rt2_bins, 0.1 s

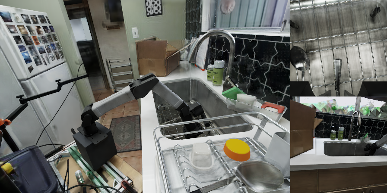R 411 -318 47, 20 -28 -94, -81 -59 1, 26. Camera -195 -624 687, 62 65 -43, 67 -73 -13

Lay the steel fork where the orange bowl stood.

0 128 128 126 128 128 128 191
